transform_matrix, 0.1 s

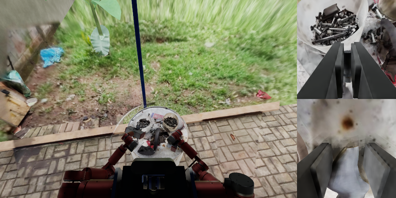R 420 -200 15, 0 0 -100, -89 46 0, 34. L 522 125 147, 60 -30 -74, -44 -90 0, 7. Camera -97 -3 1292, 66 4 -75, 2 -100 -3
right matrix: -0.464 -0.886 0.005 0.420 -0.886 0.465 -0.001 -0.200 -0.002 -0.004 -1.000 0.015; gripper: 0.034
left matrix: 0.666 -0.443 0.601 0.522 -0.326 -0.897 -0.299 0.125 0.671 0.003 -0.741 0.147; gripper: 0.007

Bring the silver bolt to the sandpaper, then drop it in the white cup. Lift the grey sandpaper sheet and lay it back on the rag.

right matrix: -0.465 -0.885 0.004 0.420 -0.885 0.465 -0.003 -0.200 0.000 -0.005 -1.000 0.014; gripper: 0.030
left matrix: 0.672 -0.423 0.608 0.578 -0.312 -0.906 -0.285 0.130 0.671 0.001 -0.741 0.152; gripper: 0.002
